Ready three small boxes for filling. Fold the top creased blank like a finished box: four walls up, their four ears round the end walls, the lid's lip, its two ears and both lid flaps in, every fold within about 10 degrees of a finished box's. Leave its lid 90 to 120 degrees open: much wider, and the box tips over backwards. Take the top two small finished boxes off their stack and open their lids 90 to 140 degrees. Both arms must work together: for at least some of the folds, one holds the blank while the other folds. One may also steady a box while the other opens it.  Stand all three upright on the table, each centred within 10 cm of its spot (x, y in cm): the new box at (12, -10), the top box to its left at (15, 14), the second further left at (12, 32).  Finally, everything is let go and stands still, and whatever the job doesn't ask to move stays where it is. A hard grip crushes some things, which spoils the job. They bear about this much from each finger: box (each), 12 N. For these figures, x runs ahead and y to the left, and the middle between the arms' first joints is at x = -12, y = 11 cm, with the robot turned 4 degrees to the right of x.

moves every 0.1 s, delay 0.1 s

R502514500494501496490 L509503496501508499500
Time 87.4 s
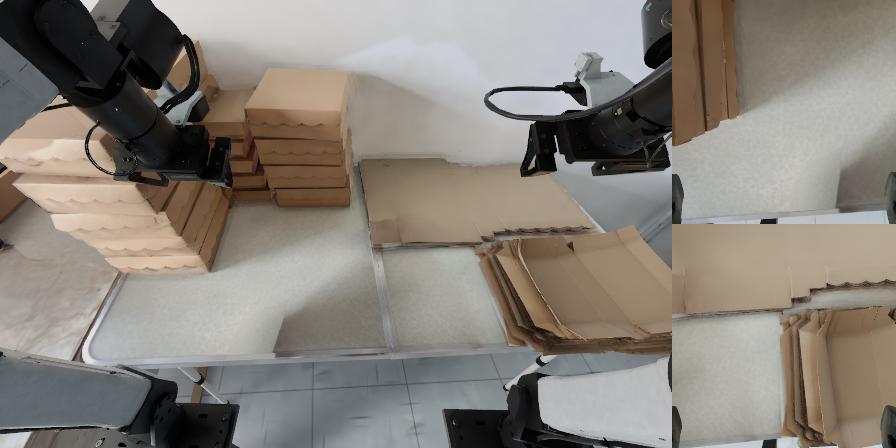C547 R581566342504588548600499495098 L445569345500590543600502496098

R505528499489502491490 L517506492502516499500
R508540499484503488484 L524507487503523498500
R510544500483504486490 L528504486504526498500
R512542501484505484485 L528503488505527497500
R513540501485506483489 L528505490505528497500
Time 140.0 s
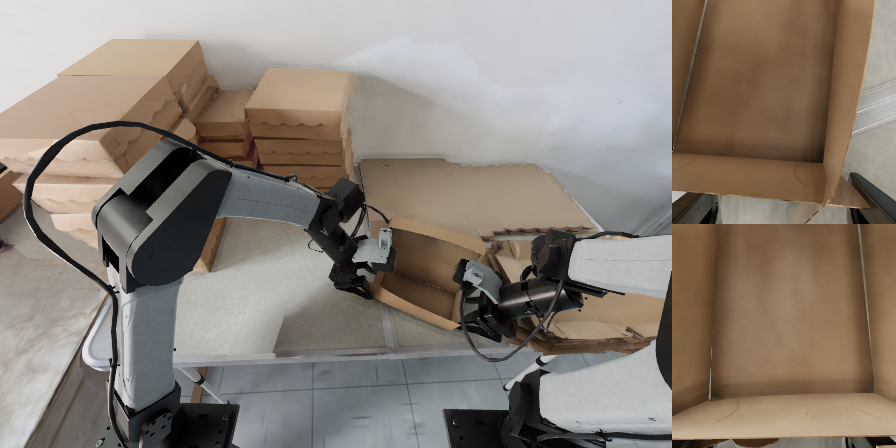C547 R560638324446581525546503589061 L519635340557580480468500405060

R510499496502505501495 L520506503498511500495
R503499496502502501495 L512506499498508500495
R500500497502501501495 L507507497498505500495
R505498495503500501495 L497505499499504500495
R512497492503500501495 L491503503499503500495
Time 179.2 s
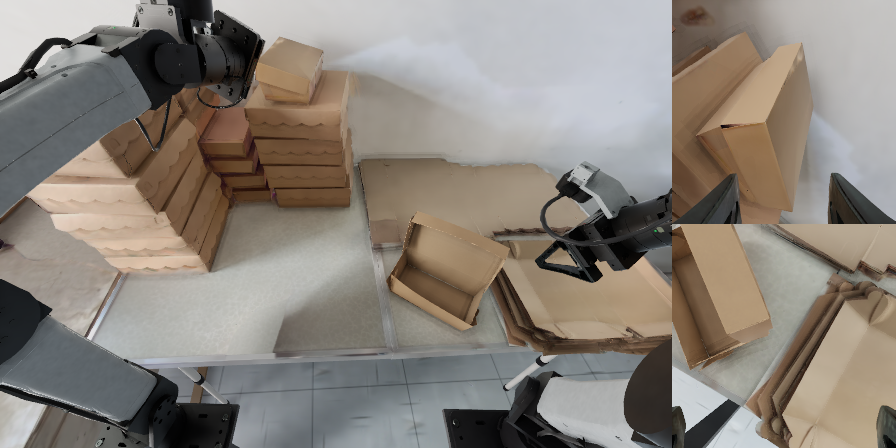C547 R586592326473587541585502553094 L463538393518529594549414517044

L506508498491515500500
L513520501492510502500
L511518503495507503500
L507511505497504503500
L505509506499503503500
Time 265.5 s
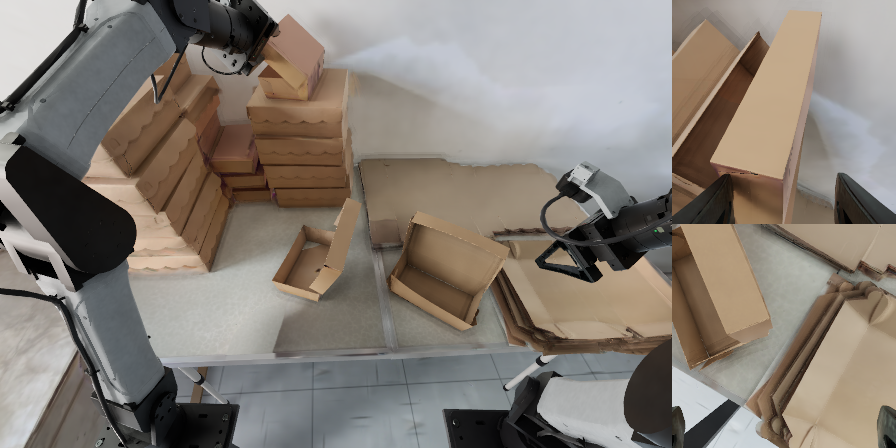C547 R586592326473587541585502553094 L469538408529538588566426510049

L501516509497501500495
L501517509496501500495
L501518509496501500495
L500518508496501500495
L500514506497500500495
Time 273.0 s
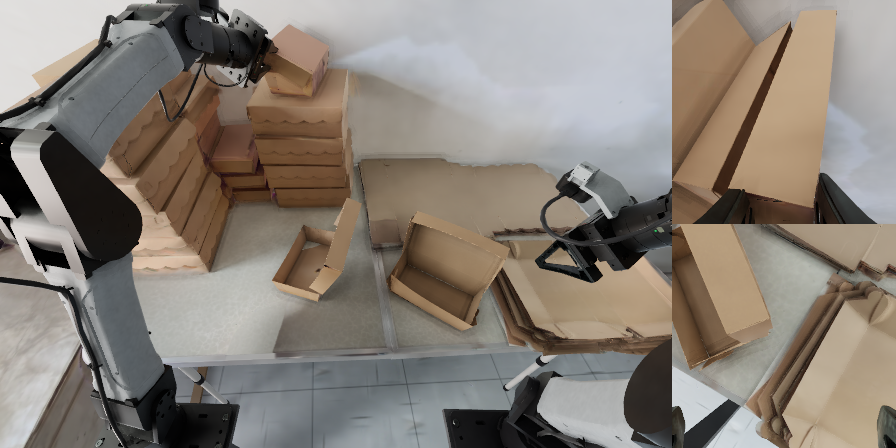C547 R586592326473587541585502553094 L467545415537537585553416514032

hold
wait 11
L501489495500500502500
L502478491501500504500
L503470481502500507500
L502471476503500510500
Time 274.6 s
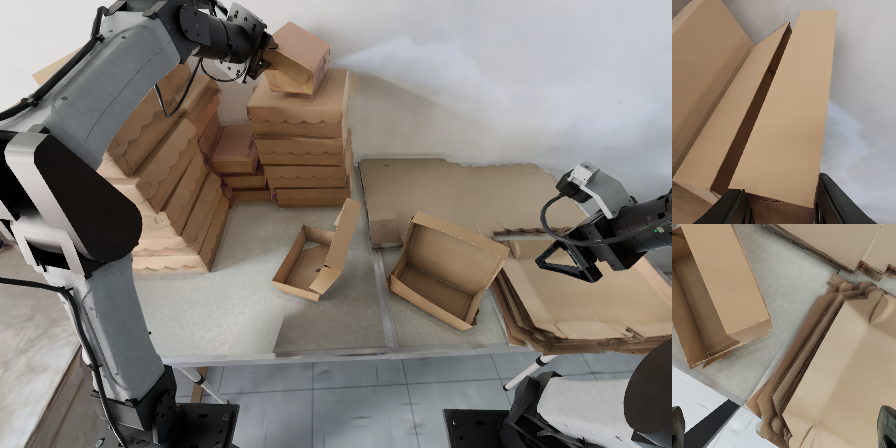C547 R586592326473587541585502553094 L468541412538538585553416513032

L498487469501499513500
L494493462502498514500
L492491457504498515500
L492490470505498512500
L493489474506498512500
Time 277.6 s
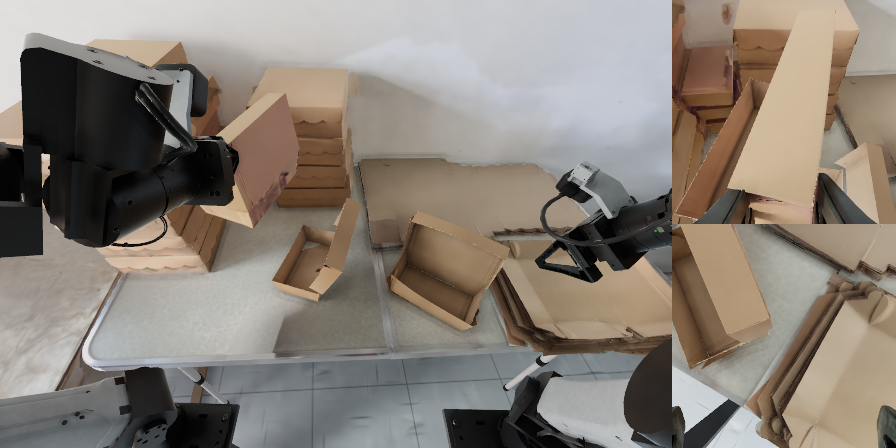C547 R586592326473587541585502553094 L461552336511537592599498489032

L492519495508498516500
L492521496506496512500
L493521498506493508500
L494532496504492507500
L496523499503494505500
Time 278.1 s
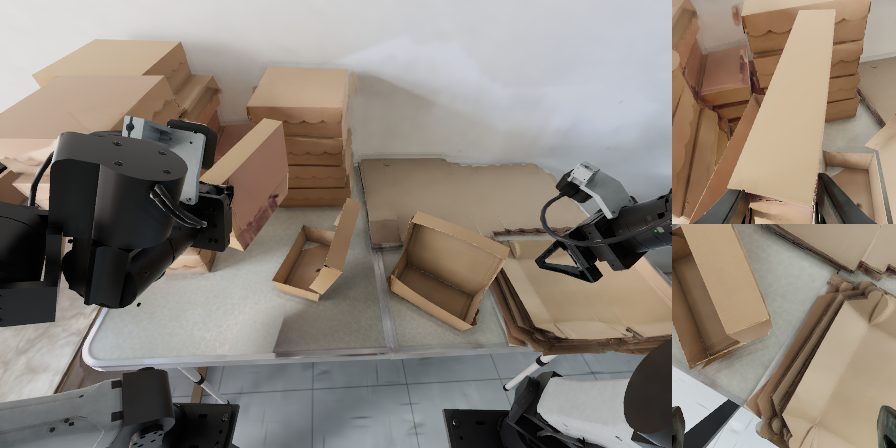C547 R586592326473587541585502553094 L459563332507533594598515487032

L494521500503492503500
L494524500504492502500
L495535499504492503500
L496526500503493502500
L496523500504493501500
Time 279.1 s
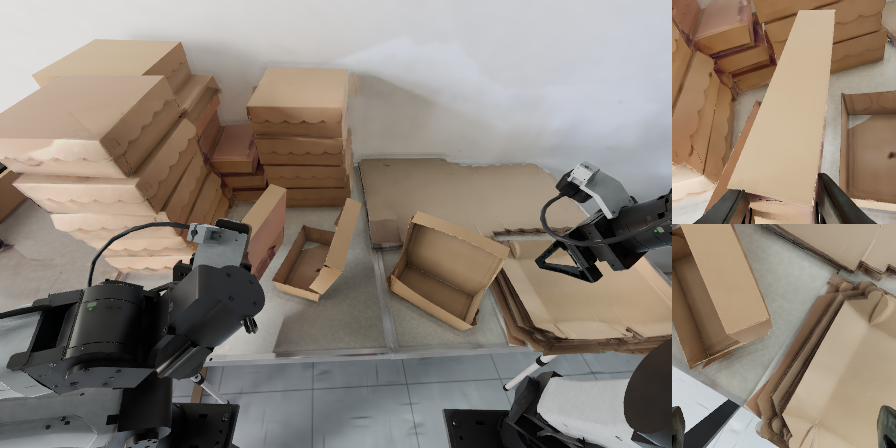C547 R586592326473587541585502553094 L457592328498534594596526492032

L496524500504494502500
L495522500504494502500
L497509502505494501500
L498506502505495500500
L498505503505495500500
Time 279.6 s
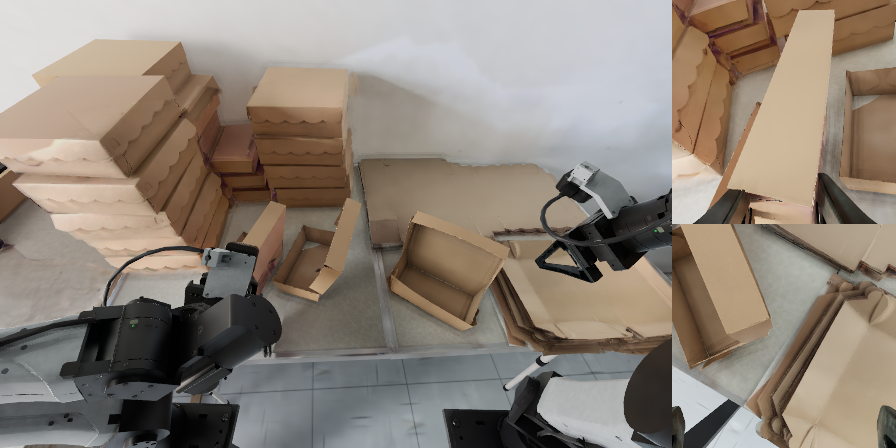C547 R586592326473587541585502553094 L457601327495534594596529495032

L496507502504496501500
L497504502504496501500
L497503502504497501500
L497503503504497502500
L497505503504497502500
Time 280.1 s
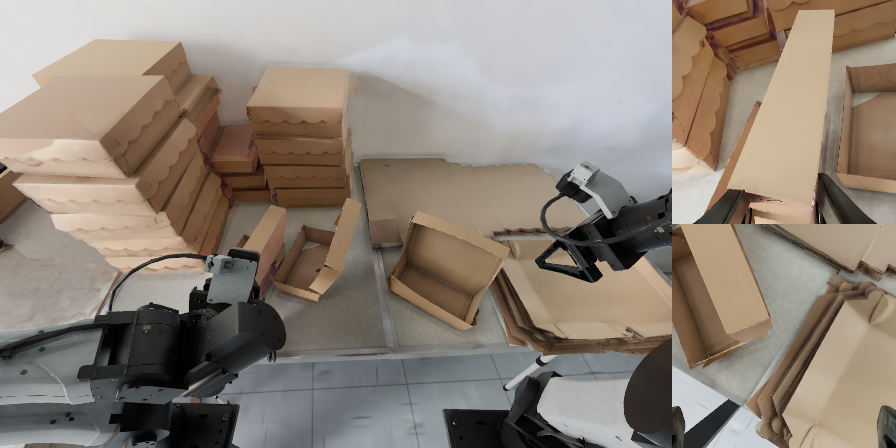C547 R586592326473587541585502553094 L457605327494534594596527496032

L497505503504497503500
L497505502504497503500
L496503502503497504500
L496500502503497504500
L496499502503497504500
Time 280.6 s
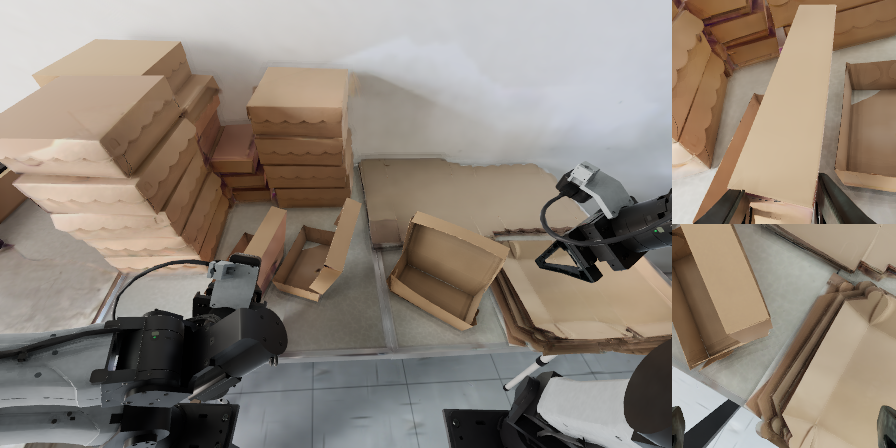C547 R586592326473587541585502553094 L457607327494533594597526497032

L496499502503498504500
L496499502503498503500
L496499502502498504500
L497499501501498504500
L497499501501498503500
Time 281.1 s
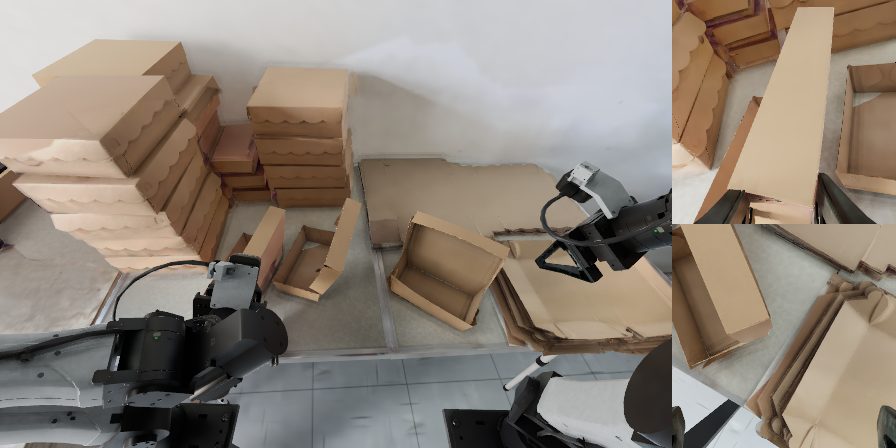C547 R586592326473587541585502553094 L457607327493531595596526498031

L498499500
L499499500
hold
hold
hold
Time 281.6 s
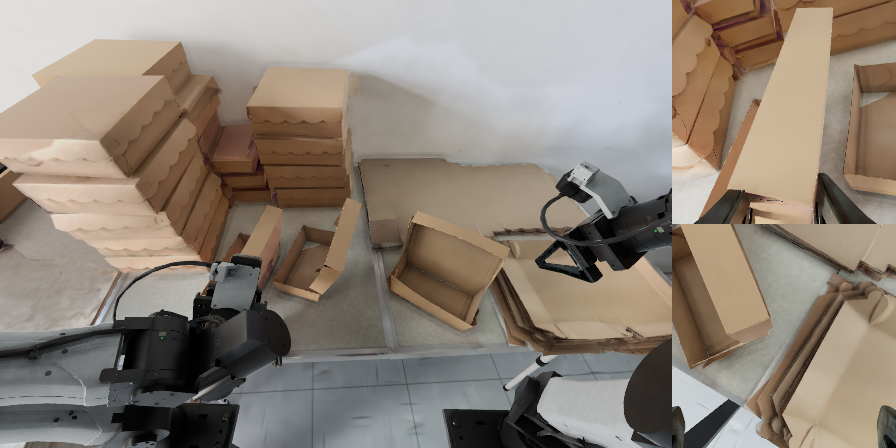C547 R586592326473587541585502553094 L456607327491530595596529500031

hold
hold
L501498500
L502498500
L502499500500501499514
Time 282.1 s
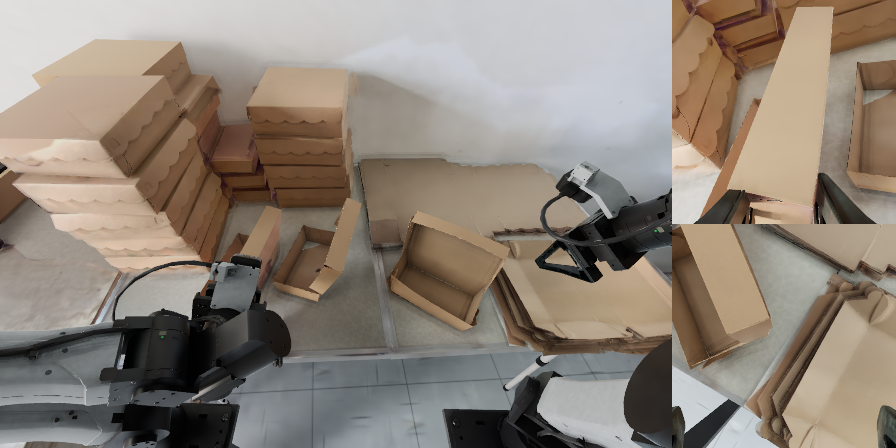C547 R586592326473587541585502553094 L456607327491531595595530500031

hold
L501500501500501499496
L501501500500501500495
L501501500500501500495
L500502500
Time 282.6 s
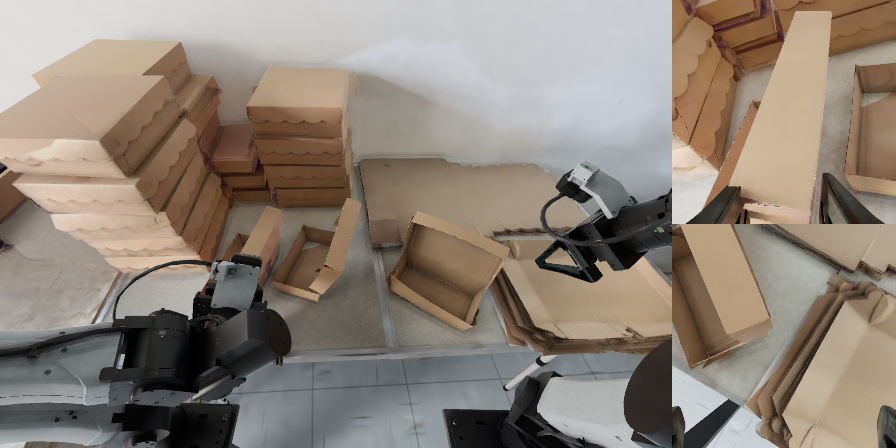C547 R586592326473587541585502553094 L456607327491530595596529500037

L500502500
L499503499
L499504499
L498504499
L499503500499500501515
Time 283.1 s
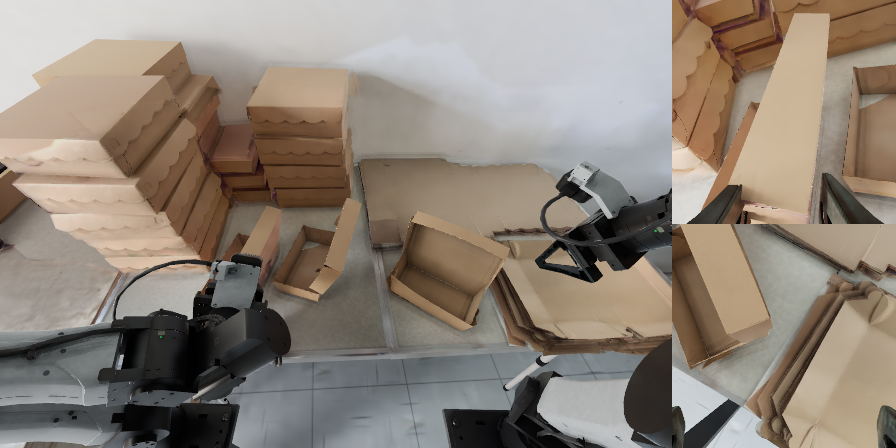C547 R586592326473587541585502553094 L456607327492530595596529499035

L499502500499500501515
L500501500500500500508
hold
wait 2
L501494490
L502489479
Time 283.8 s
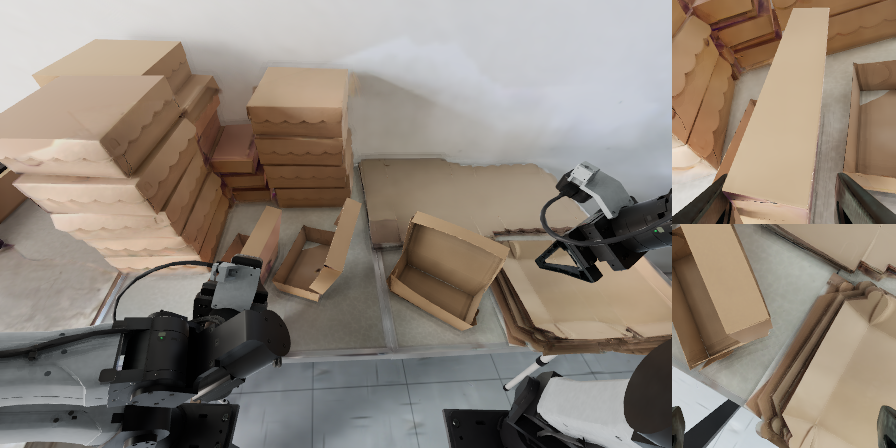C547 R586592326473587541585502553094 L456608327492531595596530499050

L501473480497504501500
L492460488495505502500
L483450498492508502500
L487449502488514507500
L496449510486518508500
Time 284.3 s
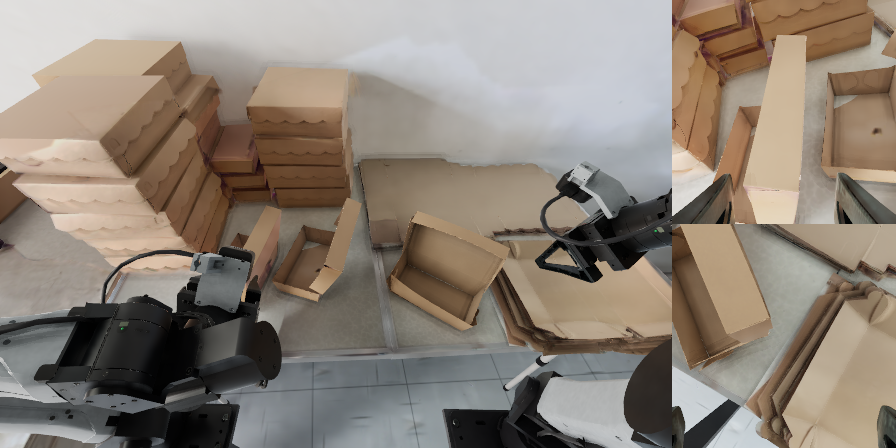C547 R586592326473587541585502553094 L457595322502537593596524488050

L507448516485521505500
L519446521485524499500
L530441524486528492500
L536440525487530487500
L538439524487531484500
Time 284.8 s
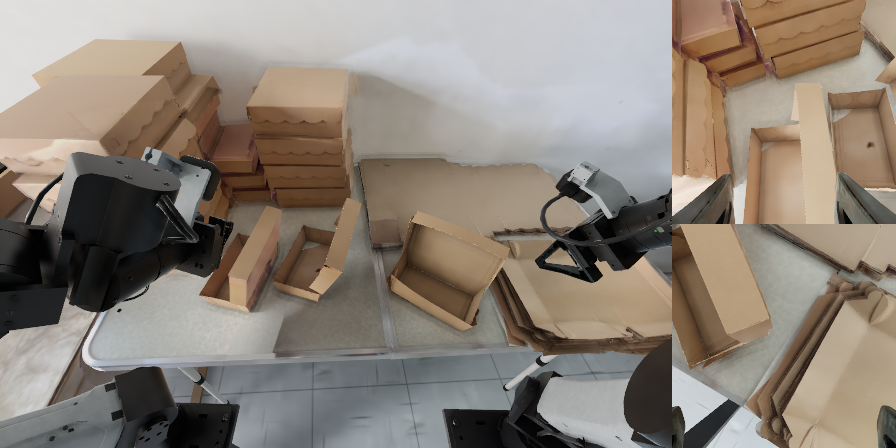C547 R586592326473587541585502553094 L454573332512553584595517475050

L531437521495525485500
L522435517503518486500
L510436513509509489500
L498431513514502490500
L487429518517496491500
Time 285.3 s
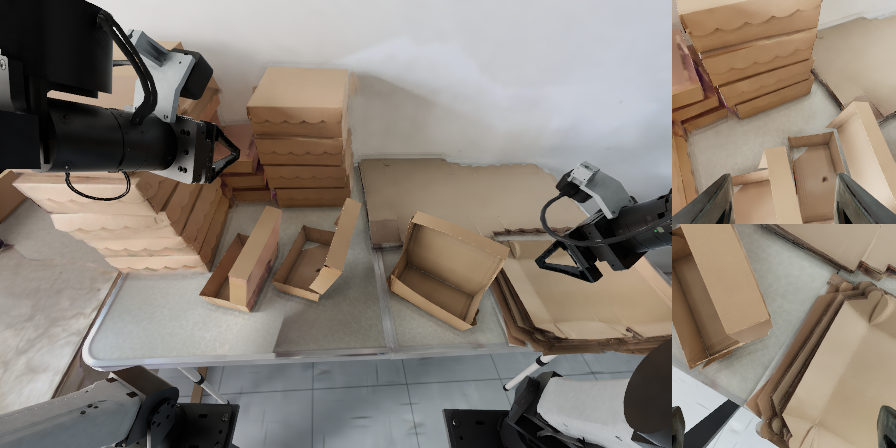C547 R586592326473587541585502553094 L459550344533553579592502461050

L481433521518493491500
L475445522515490494500
L472454521513488495500
L475462517510489496500
L471471515508488497500
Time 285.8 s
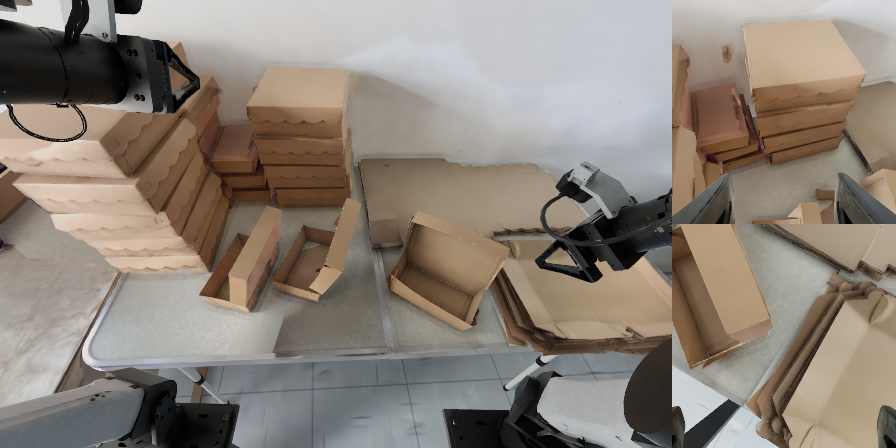C547 R586592326473587541585502553094 L448532352523539589597501475050

L466475515507486498500
L462479515506485498500
L460480516506484499500
L459481516506484499500
L460480515506484499500
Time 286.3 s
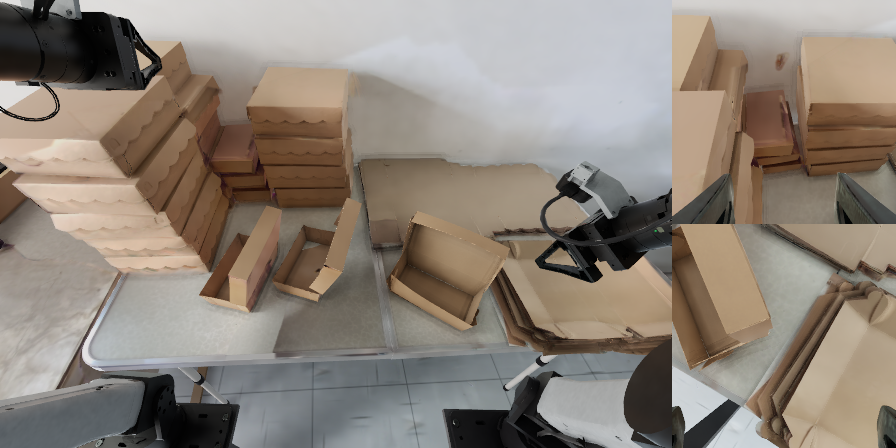C547 R586592326473587541585502553094 L434529358505538592600501494050

L471480511507488499500
L476479509507490499500
L479480507507491499500
L478479508508491499500
L480481507507492499500
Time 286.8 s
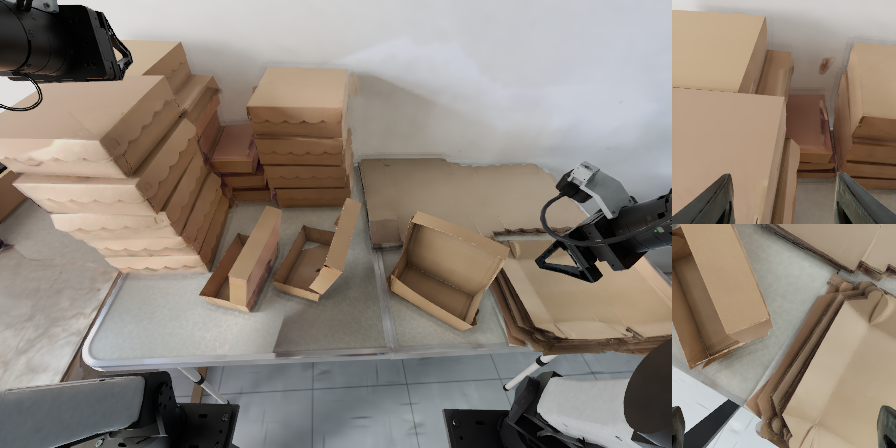C547 R586592326473587541585502553094 L423528362491538592600502508050

L483481507507493499500
L486481506507494499500
L488481505507494499500
L488481505507495499500
L487481505508495499500
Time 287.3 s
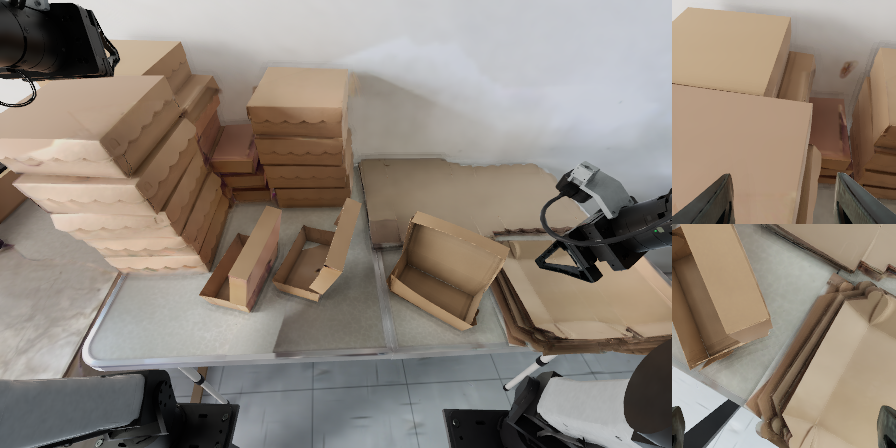C547 R586592326473587541585502553094 L418528364485539591599502516050

L488481504508495499500
L492482504507496499500
L495483503507497499500
L496483503506498499500
L496483502507498499500
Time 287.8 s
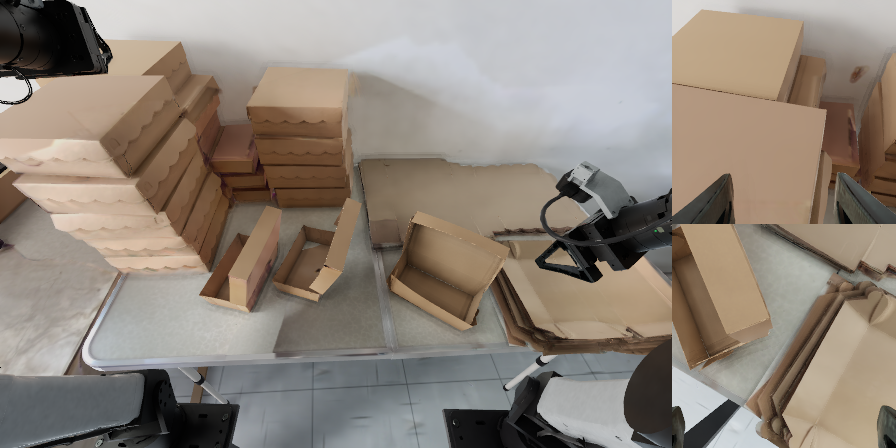C547 R586592326473587541585502553094 L415528365482538591598502518050

L497483502507498499500
L497483502506498499500
L497485501506498499500
L498489501504499500500
L498495500
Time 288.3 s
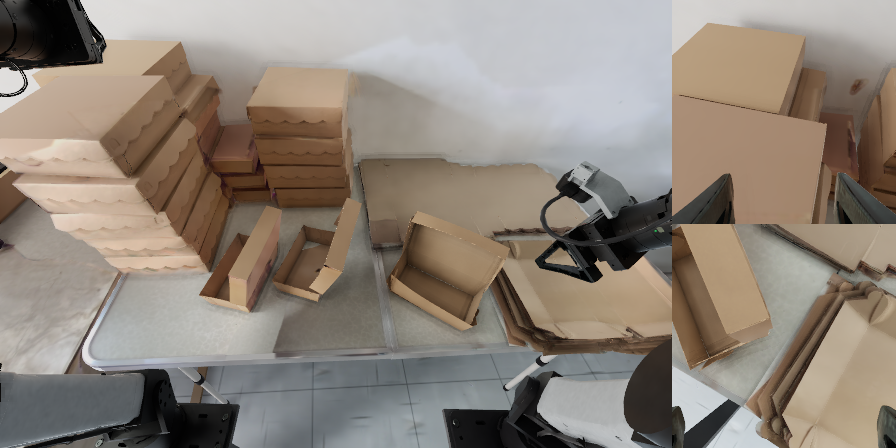C547 R586592326473587541585502553094 L415524365481534592598500520050

L500499500
hold
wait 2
L495504513499500500495
L490507527498500499495
L486511539497500499495
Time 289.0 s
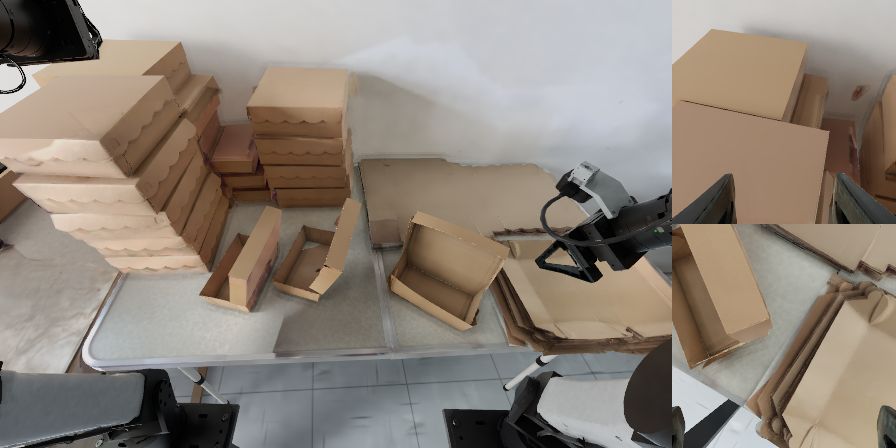C547 R586592326473587541585502553094 L413524367480533592598500521047

L491511531497502499495
L493510530497503499495
L493504530499503500495
L490504536499503500495
L493507528498503500495
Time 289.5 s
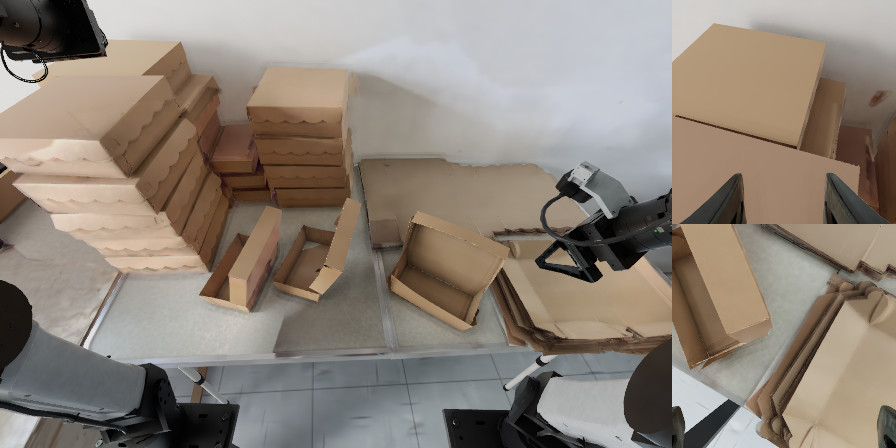C547 R586592326473587541585502553094 L407527380478537590597500524038

L494512530497503500495
L494511531497503500495
L495508529497503500495
L494512530496503500495
L495515526495503500495
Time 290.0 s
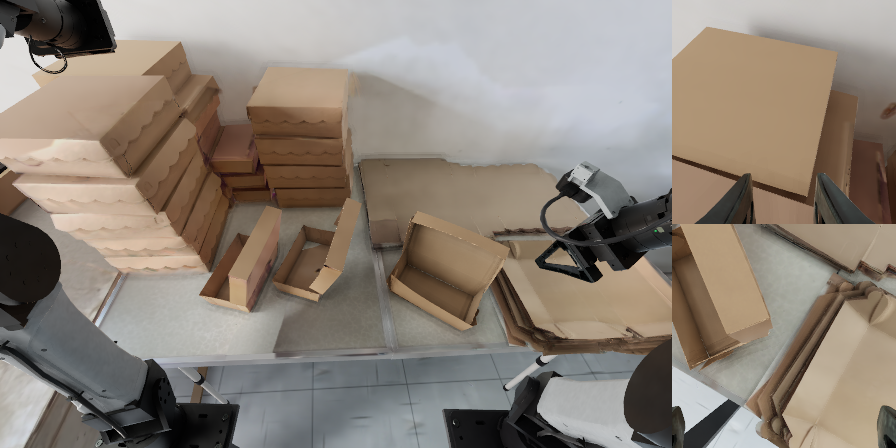C547 R586592326473587541585502553094 L403531393478539589597499524030

L496515523495503500495
L499515515495503500495
L500514512494503500495
L500513510494502500495
L500512511495502500495
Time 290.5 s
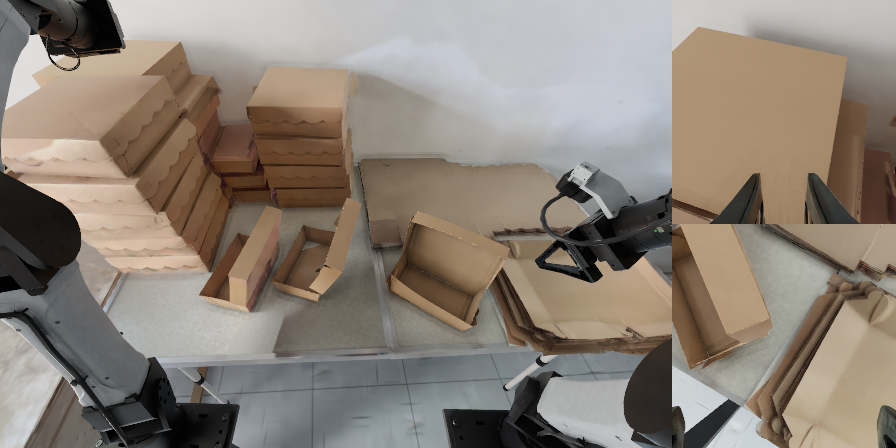C547 R586592326473587541585502553094 L401533401478541589597499524021

L500516510494502500495
L500518509494502500495
L500516509494502500495
L500515508495502500495
L500513509495502500495
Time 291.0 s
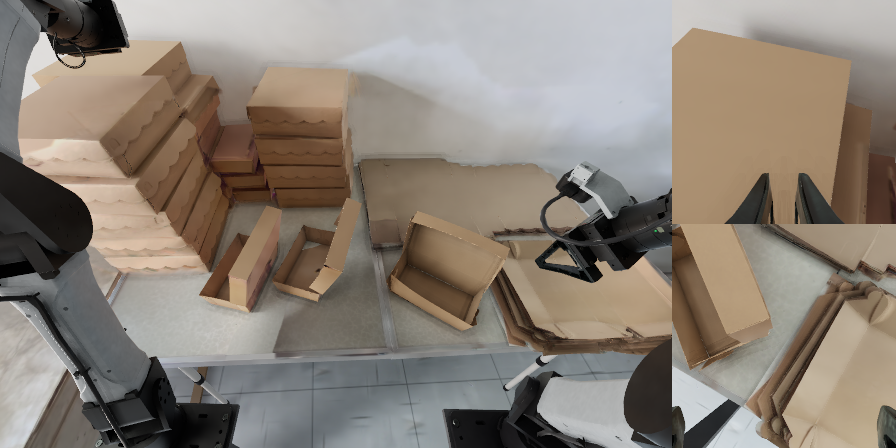C547 R586592326473587541585502553094 L400534405478542588597499524013

L501513505495502500495
L502512504495503500500
L502513501495503500500
L502511501496502500500
L502512501496502500500
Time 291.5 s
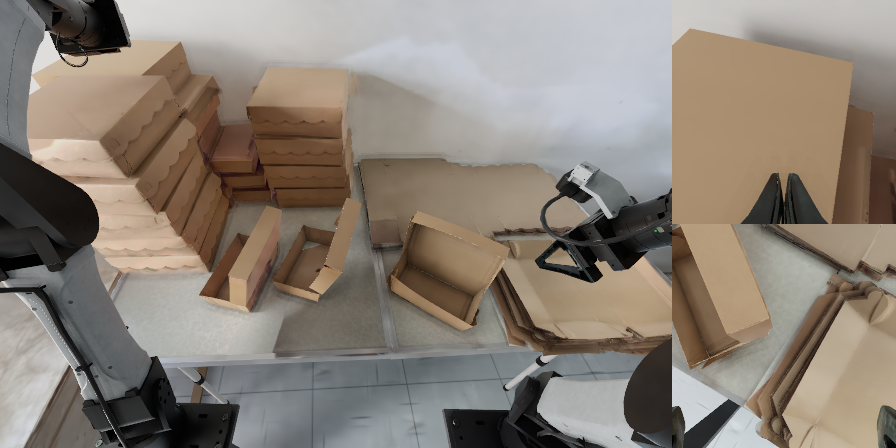C547 R586592326473587541585502553094 L399535407478543588597499524005

L502512501496502500500
L501511501496502500500
L501511501496502500500
L501509501497501500500
L500506501
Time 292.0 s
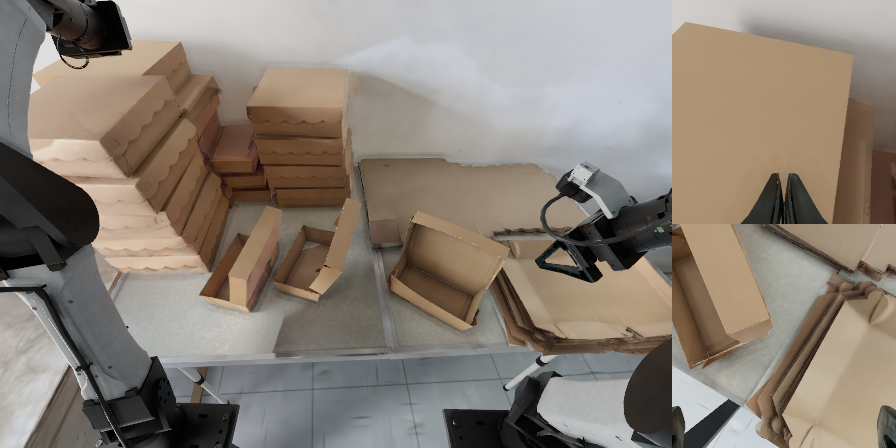C547 R586592326473587541585502553094 L400536407479545587597500523005

L500502500
hold
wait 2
L499504505499500499500
L498508510498500499500
L498508510
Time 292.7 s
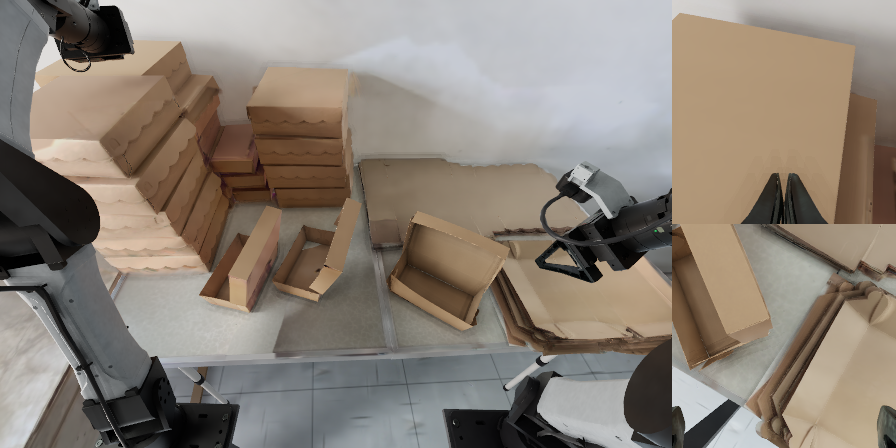C547 R586592326473587541585502553094 L400539408480547586597500523005

L498507509498500499500
L498503506
L498498506500500500500
L499498504
L499499503
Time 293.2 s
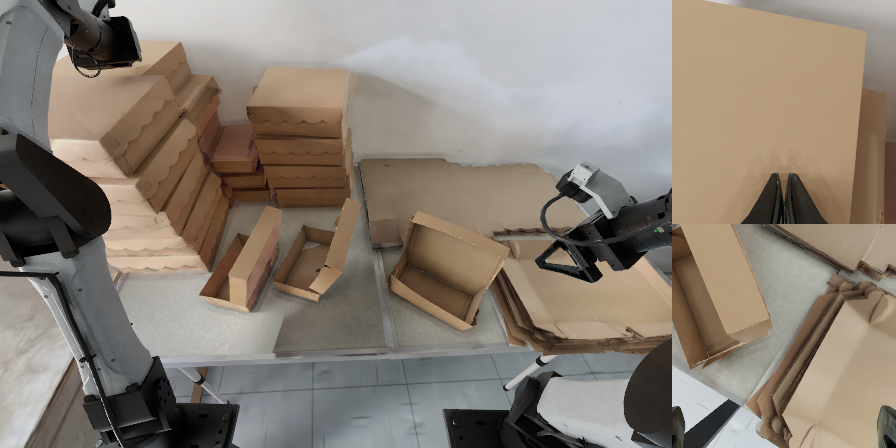C547 R586592326473587541585502553094 L399543412480550584597500522005

L500502502
L500504502
L500502503
hold
hold
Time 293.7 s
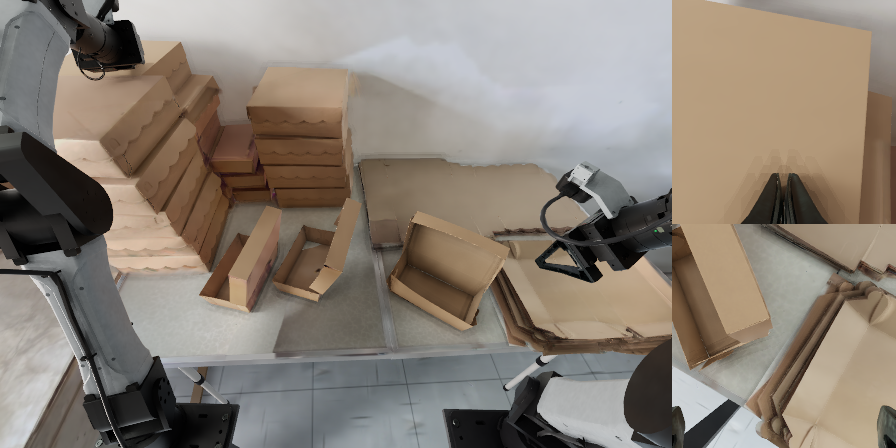C547 R586592326473587541585502553094 L398545414480549585597500522005

L501501497
L501501497
L501501496
L501500497
L501501497
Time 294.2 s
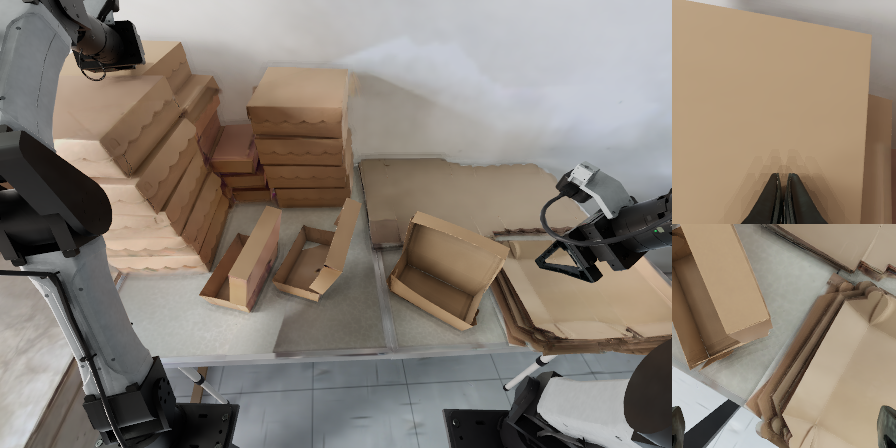C547 R586592326473587541585502553094 L398545414480549585597500522005

L501500497
L501501497
L501501497
L501500497
L501500498
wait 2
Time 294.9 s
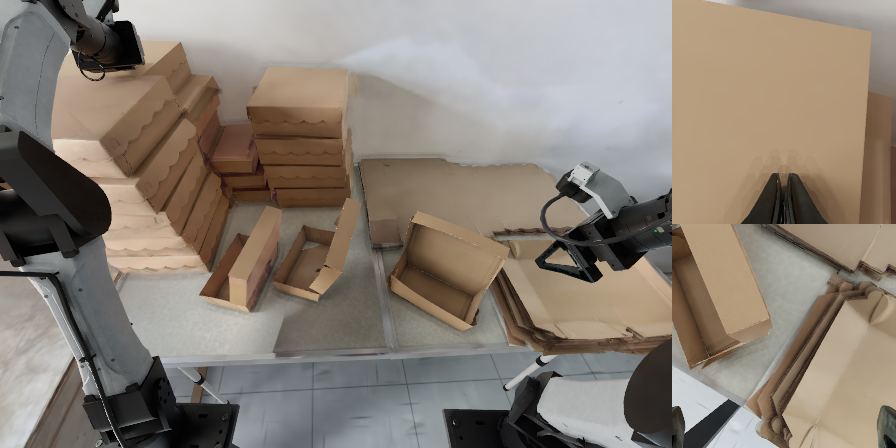C547 R586592326473587541585502553094 L398545413480549585597500522005

hold
L501501500
L501502500
L500504500
L500505500
L500505501
L500504503
L499505504
L499505504
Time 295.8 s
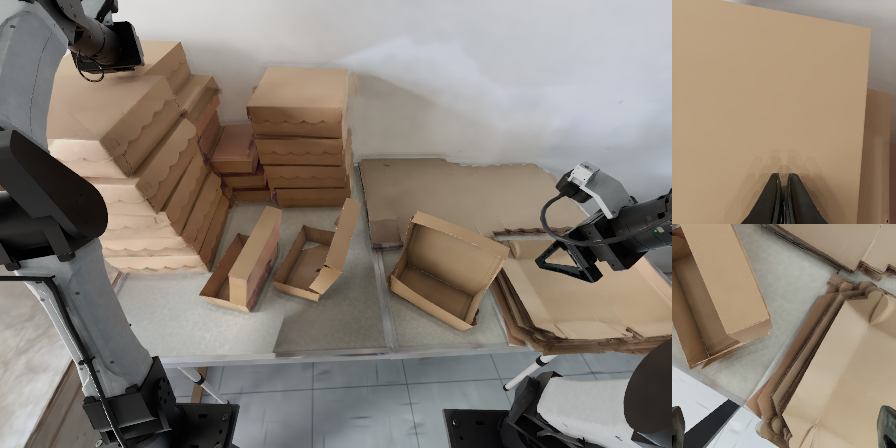C547 R586592326473587541585502553094 L399545412480550585597500522005

L499504504
L499504504
L499504504
L499504504
L499504504
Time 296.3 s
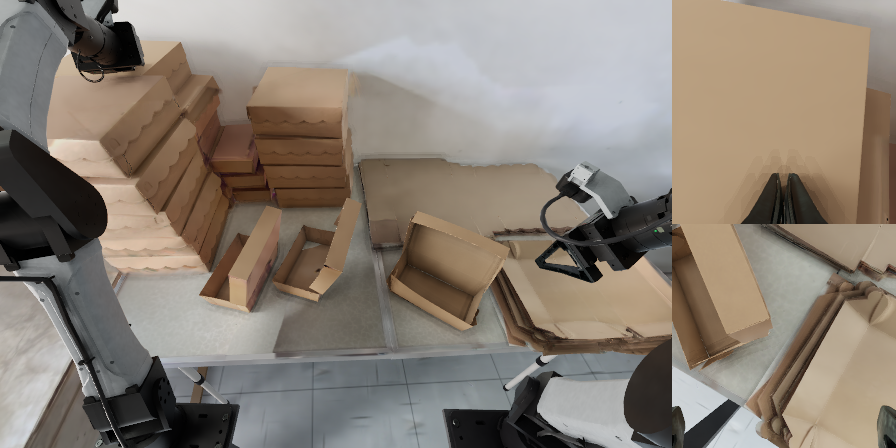C547 R586592326473587541585502553094 L399545412480549585597500522005

L499504503
L500504503
L500504502
L500504502
L499504502
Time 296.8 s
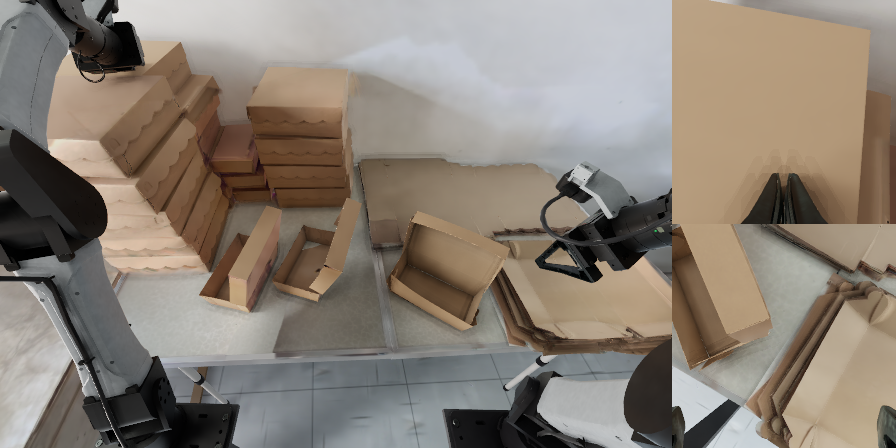C547 R586592326473587541585502553094 L398545413480549585597500522005

L500504501
L500504501
L500504501
L500504500
L500504500
L500504500
L500504500
L500503500
L500503500
L500503500
L504504500
L508504500
L509504500
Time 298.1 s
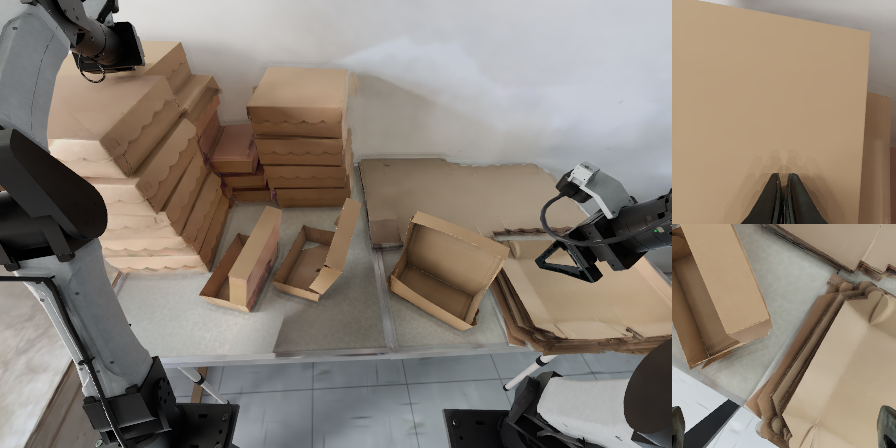C547 R586592326473587541585502553094 L398545413480548585597500522005

L511505499
L512505498
L514505497
L516505497498501498500
L518506496497502497500
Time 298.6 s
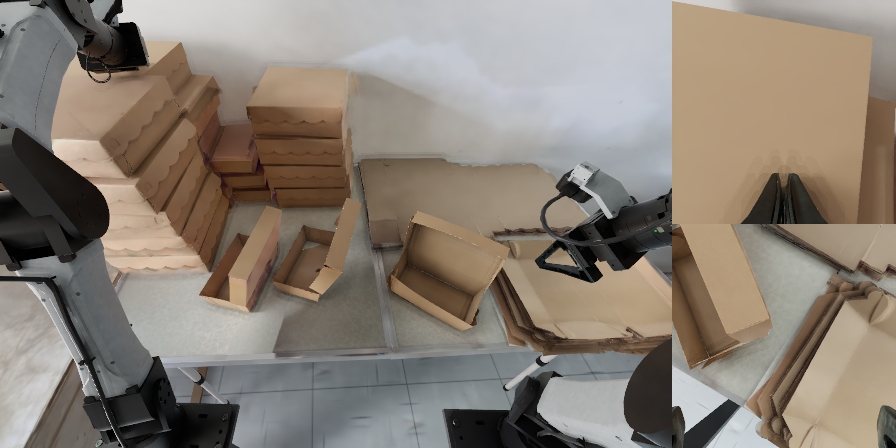C547 R586592326473587541585502553094 L399545414477547585597502525005

L517505496497502497500
L515504495497502497500
L513504495497503497500
L513504495497503497500
L512504495497503497500
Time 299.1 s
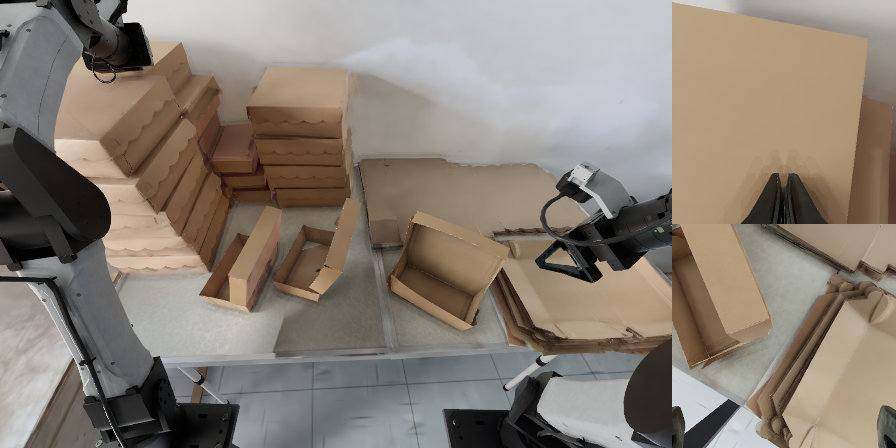C547 R586592326473587541585502553094 L400545415476546585597502526005

L512504495497503497500
L511504495497503497500
L511504495497503498500
L508504496498502498500
L505504496498502498500
L502504498
